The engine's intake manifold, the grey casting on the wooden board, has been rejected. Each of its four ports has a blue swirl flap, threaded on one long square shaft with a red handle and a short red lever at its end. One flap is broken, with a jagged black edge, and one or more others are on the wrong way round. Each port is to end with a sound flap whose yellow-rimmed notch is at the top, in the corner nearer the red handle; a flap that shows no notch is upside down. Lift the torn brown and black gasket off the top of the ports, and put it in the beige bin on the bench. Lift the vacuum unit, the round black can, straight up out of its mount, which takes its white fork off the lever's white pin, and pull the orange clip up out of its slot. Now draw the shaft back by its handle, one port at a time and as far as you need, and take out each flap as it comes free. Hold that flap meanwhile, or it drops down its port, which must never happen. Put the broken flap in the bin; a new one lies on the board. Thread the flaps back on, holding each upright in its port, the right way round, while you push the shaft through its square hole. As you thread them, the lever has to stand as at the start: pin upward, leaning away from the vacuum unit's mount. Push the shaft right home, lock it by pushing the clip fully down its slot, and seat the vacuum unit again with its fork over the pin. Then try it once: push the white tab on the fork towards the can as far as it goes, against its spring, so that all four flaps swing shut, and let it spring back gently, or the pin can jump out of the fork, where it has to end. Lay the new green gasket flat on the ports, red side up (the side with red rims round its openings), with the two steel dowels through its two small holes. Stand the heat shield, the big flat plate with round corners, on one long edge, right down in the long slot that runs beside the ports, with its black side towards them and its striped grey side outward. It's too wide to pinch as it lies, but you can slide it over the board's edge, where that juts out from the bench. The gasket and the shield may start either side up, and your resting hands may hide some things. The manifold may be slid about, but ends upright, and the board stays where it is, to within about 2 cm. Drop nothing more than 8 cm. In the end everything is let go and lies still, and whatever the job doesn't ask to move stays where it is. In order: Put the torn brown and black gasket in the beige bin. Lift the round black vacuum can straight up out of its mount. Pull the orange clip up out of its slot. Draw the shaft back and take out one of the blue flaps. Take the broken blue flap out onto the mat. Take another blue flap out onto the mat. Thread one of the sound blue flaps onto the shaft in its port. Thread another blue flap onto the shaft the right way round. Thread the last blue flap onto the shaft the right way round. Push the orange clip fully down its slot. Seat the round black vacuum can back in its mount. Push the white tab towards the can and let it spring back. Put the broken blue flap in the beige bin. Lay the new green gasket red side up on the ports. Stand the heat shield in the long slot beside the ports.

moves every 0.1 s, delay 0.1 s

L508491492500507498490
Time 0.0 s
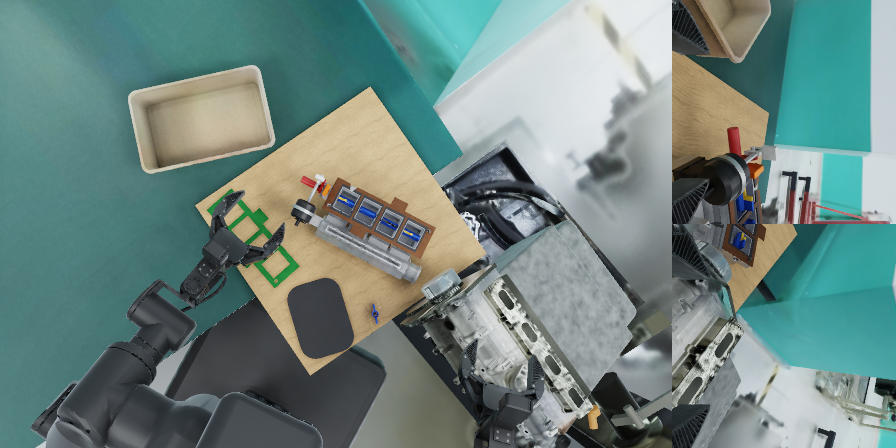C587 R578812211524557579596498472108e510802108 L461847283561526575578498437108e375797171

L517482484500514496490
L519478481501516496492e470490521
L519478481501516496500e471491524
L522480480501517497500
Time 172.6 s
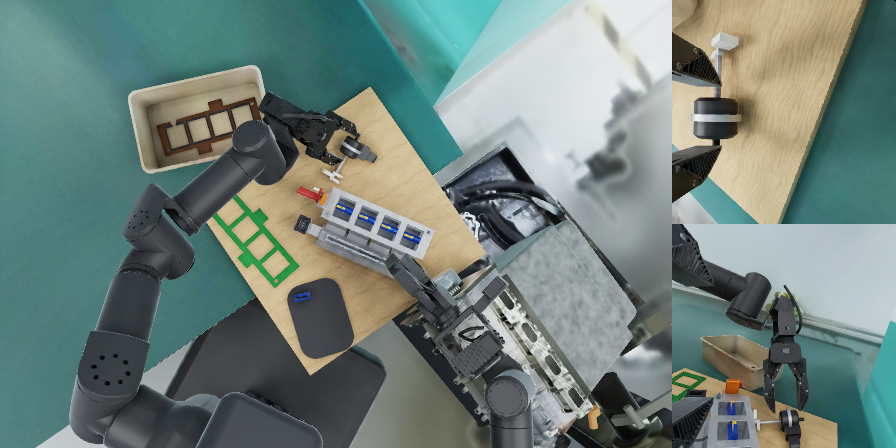C587 R521813255438523575534594500100e565780126 L502866314547588492549481585060e418786256

L505505501
L504503502
L502501502
L501499502
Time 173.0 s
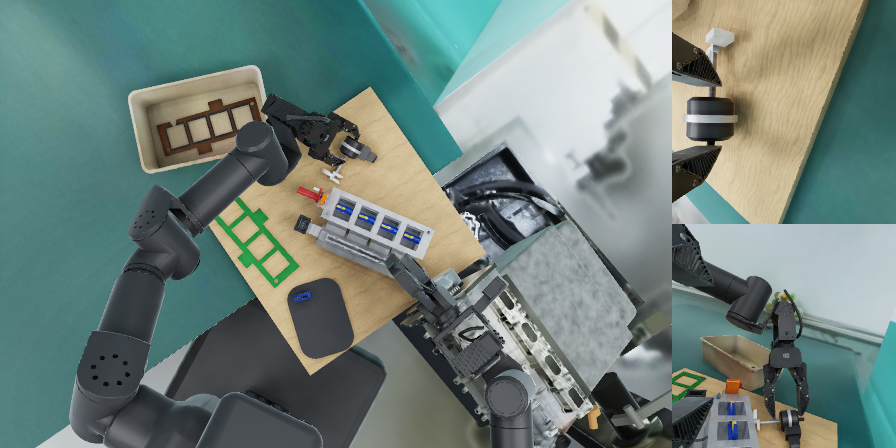C587 R521813255438523575534594500100e565780126 L503868314547588492549481585060e421785256

L501498502
L501498502
L501498502
L501498502
L501499501
hold
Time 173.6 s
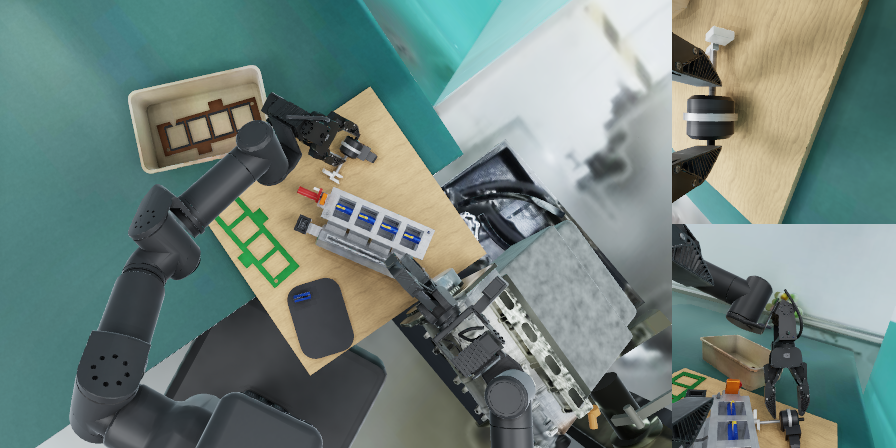C587 R521813255438523575534594500100e565780126 L503868314547588493549481585060e421785256

hold
L500500501501500500492
L500500501501500500492
L499500500500500500484
L498501499500500500484
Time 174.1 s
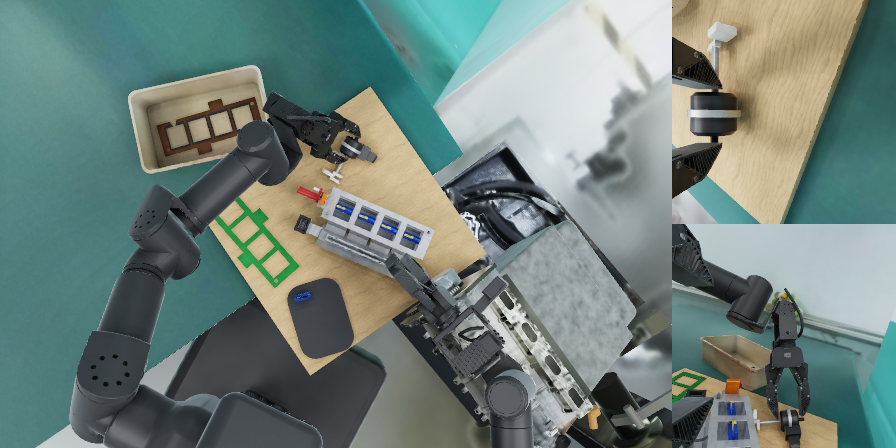C587 R521813255438523575534594500100e565780126 L504867315548588494549479585052e421785256

L498502499500500500484
L498502500500500501484
L498502500500500501484
L498502500500500501492
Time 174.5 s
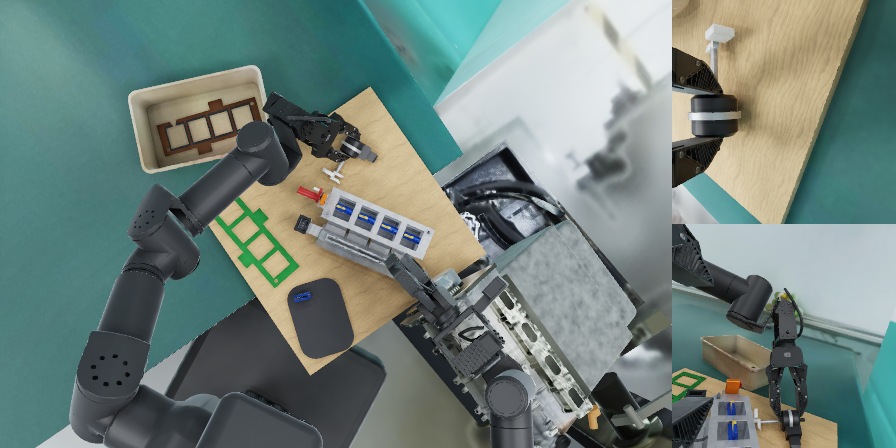C587 R521813255438523575534594500100e565780126 L504867315548588494549479584042e421785256

L498502500499500500492
L498502500499499500492
L498502500
L498502499
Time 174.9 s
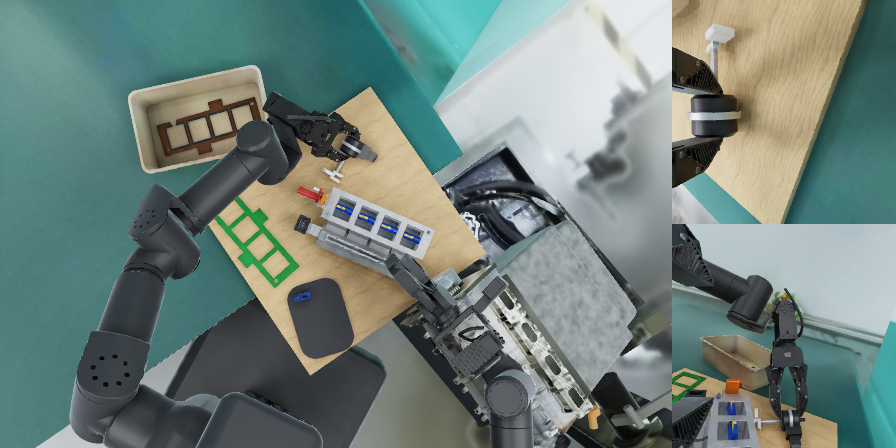C587 R521813255438523575534594500100e565780126 L504867315548588493549479584042e421785256

L498502499
L498502499
L498502499
L498502499
L498502499
L498502499
L498502499
L498502500
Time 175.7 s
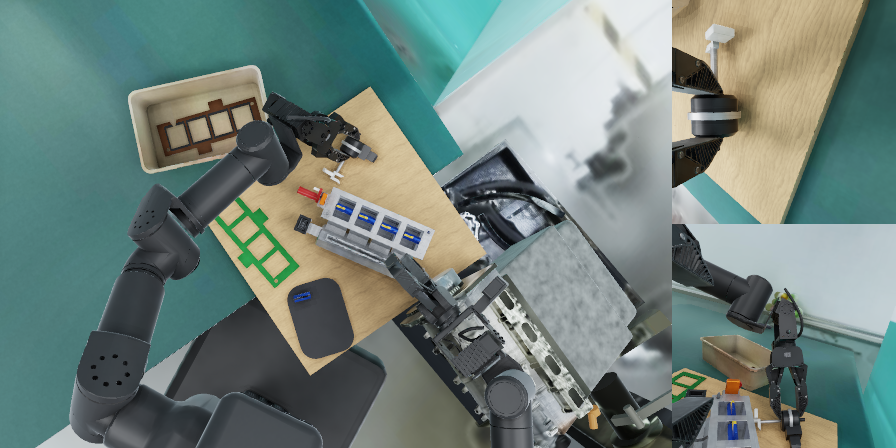C587 R521813255438523575534594500100e565780126 L504867315548587494549479585042e420785256

L498502500
L498502500
L498502500
L498502500
L498502500
L498484500
L498467500501501501490
L499460503506506498490
L496464503509511497490
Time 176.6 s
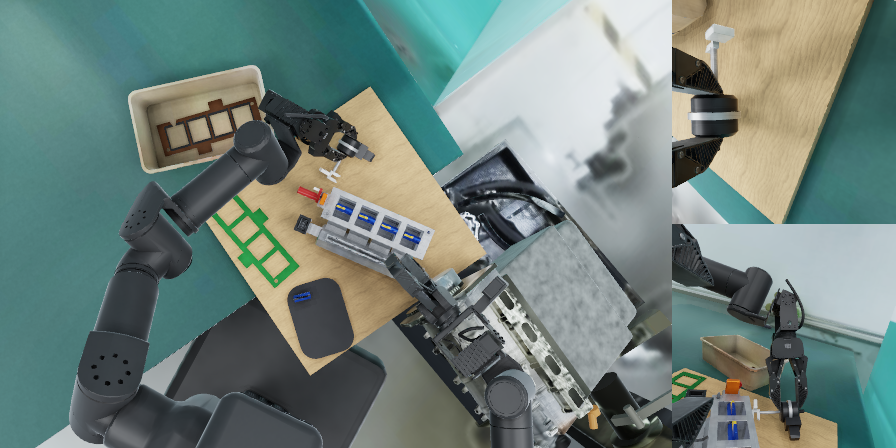C587 R521813255438523575534594500100e565780126 L502860315547588494550479584042e416786256

L488477502511513498490
L489482503513514497490
L489486502513515497490
L488487502512515498490
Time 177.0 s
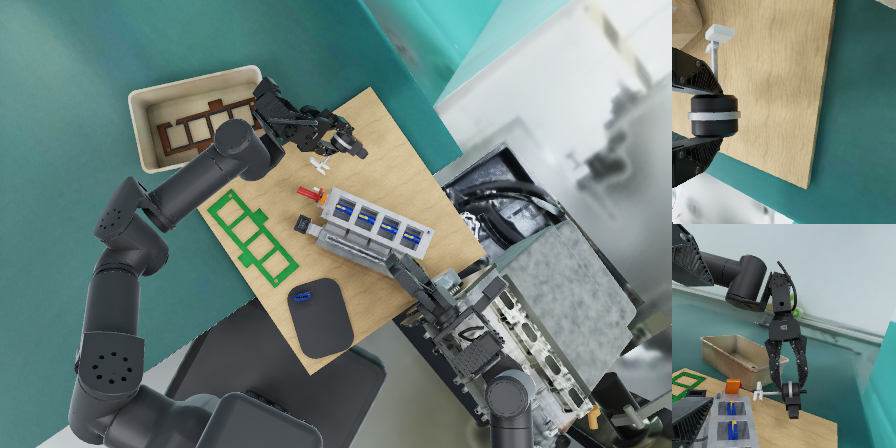C587 R521813255438523575534594500100e565780126 L498851316549587499564465569042e405785257

L488487503512514498490e481497500
L488487503513514498490e482497499
L489486502512515497490
L489485502512515497490
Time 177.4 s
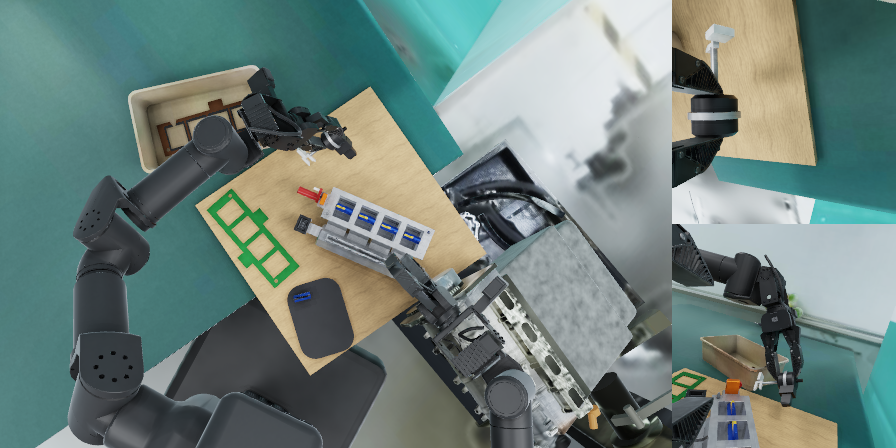C587 R521813255438523575534594500100e565780126 L493847316552586503575453547042e397783258

L489486503513515498490
L490485502513515498490
L490485501512515498490
L490485500512515498490
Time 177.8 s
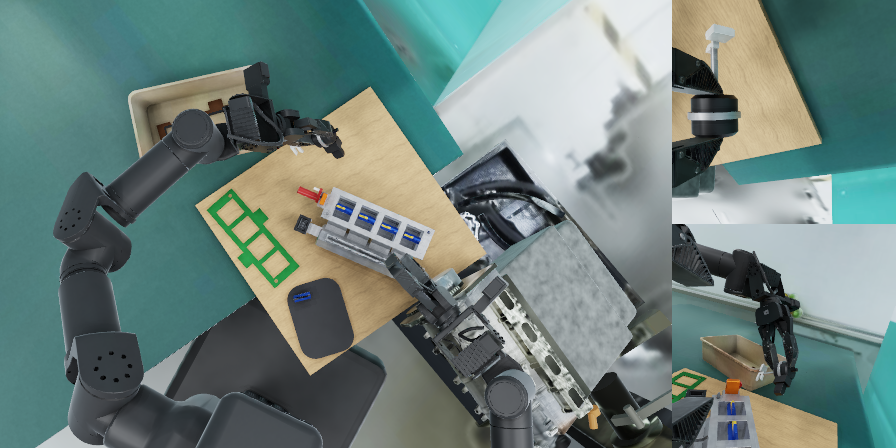C587 R521813255438523575534594500100e565780126 L487843317555583506581445521042e390779259

L491486499512515498490
L492486499512515498490
L492487498512516498490
L492487497511516498490
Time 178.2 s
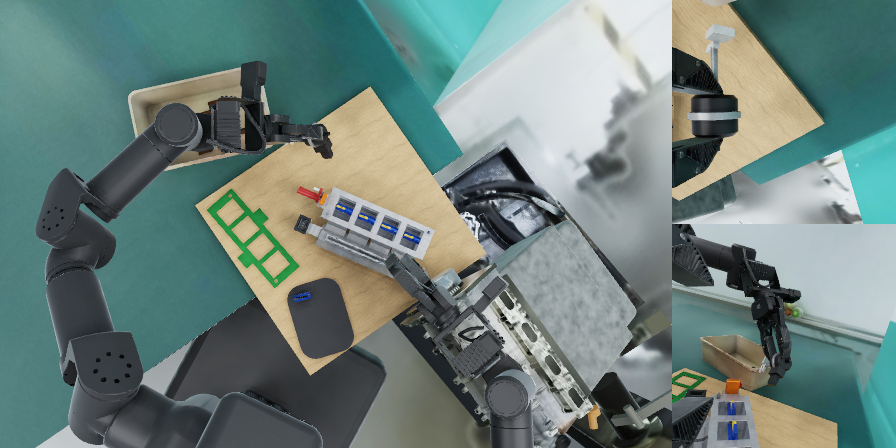C587 R521813255438523575534594500100e565780126 L483839316559581508581442493042e385775260

L493487497511515499490
L494487497511515499490
L494487494511516498490
L494488494511516498490
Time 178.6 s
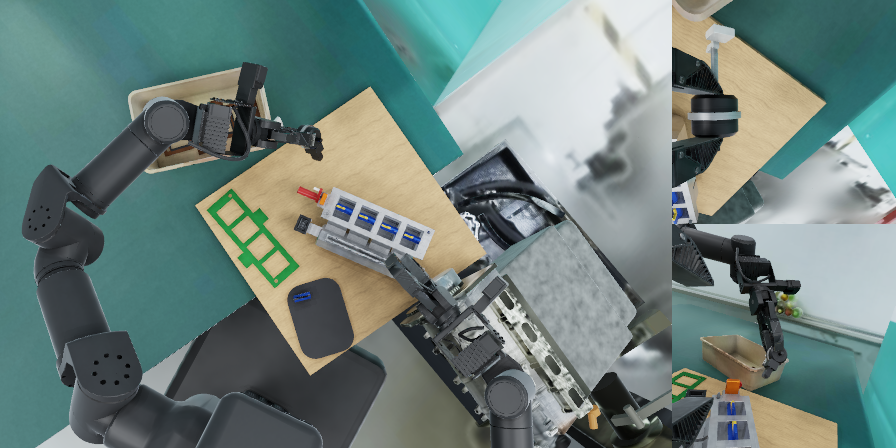C587 R521813255438523575534594500100e565780126 L479836314561579507576444466042e381771261

L494488493511516498490
L495488493511516498490
L495489492511516499490
L496489490511517499490
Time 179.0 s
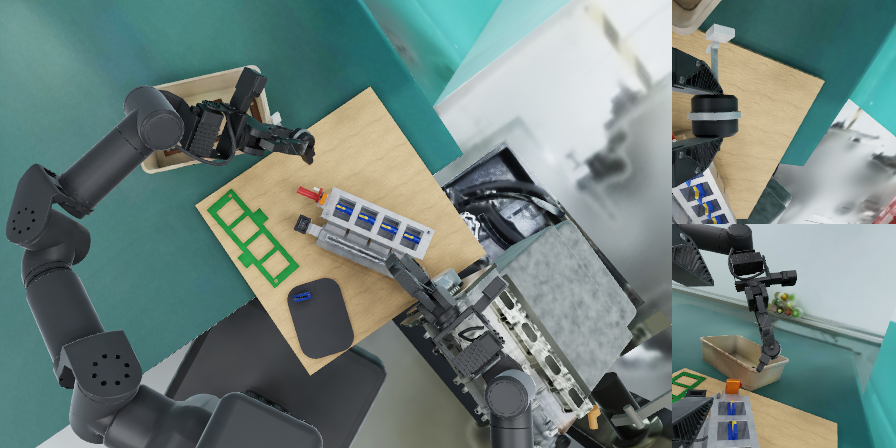C587 R521813255438523575534594500100e565780126 L476833311564576504564450442042e377767260

L497490488510517498490
L497492487510516498490e490495496
L498493486510516498490e489496495
L499494484509517498490
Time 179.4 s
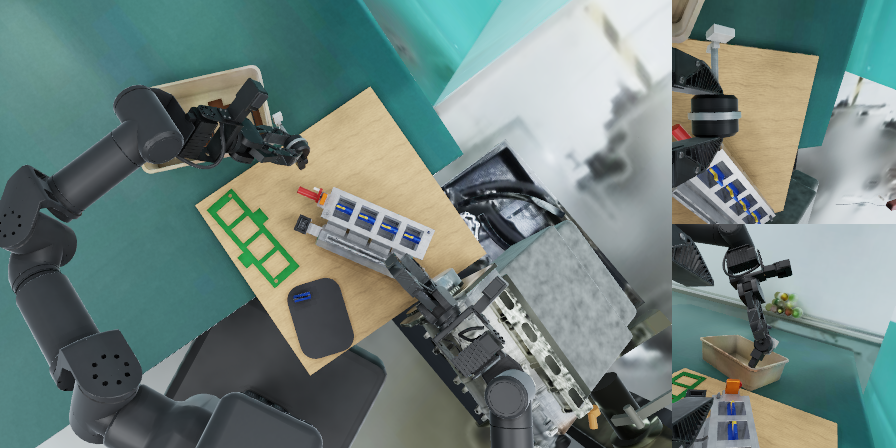C587 R521813255438523575534594500100e565780126 L474830307566575500547459422042e372764259

L499495483509517498490
L499496482509517498490
L500497480509517498490
L500499479509517498490
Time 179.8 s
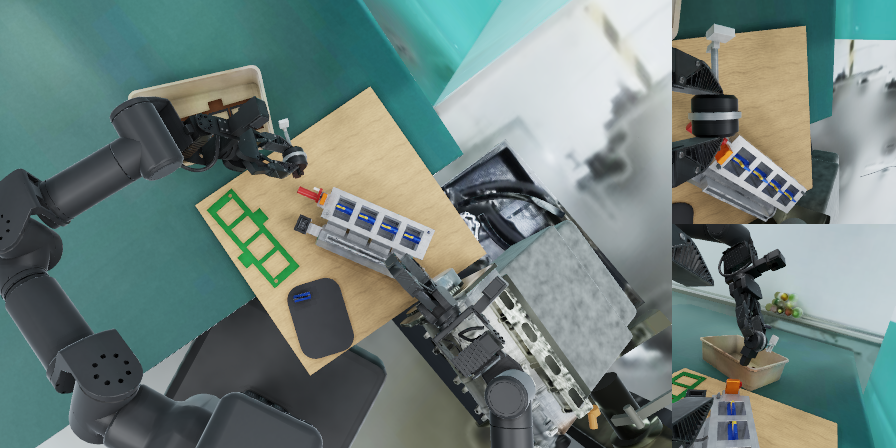C587 R521813255438523575534594500100e565780126 L473829300567574494525469408042e368761257

L501499476508517498490
L501500476508517498490
L503501474508517497490
L504502472507517496490
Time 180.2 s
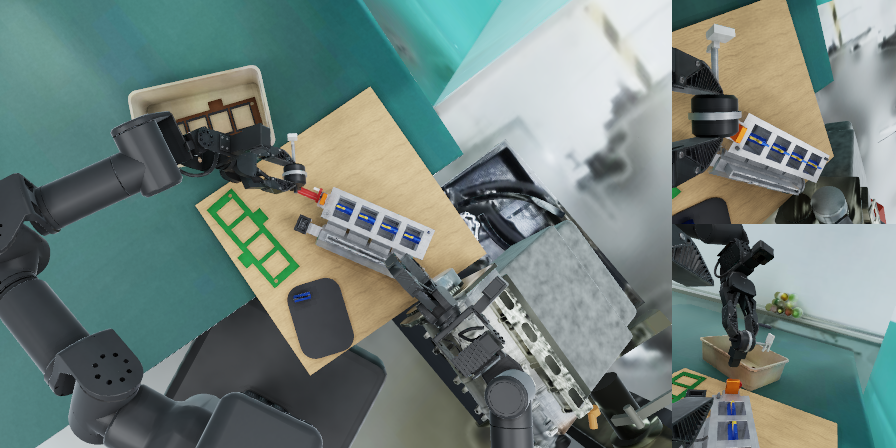C587 R521813255438523575534594500100e565780126 L473829292567573487501481402042e364759255

L504503469507518496490
L505504469507518496490
L505504470506516497490
L505504473504513497490
